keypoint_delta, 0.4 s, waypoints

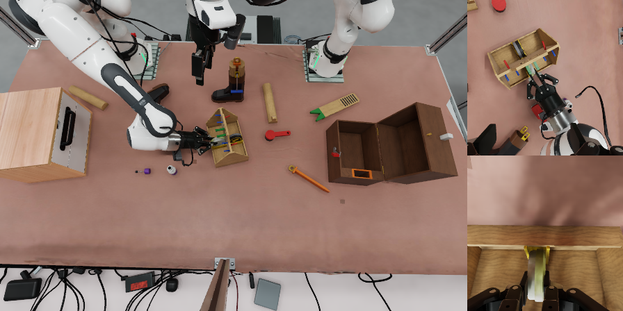R -91 867 366, 79 57 21, -25 -1 97, 21. L -91 518 436, -13 96 -26, -21 -28 -94, 87. Camera 936, 0 95 32, 100 0 0

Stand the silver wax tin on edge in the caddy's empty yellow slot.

R499513499496498522506498482 L500500500501501504499498496
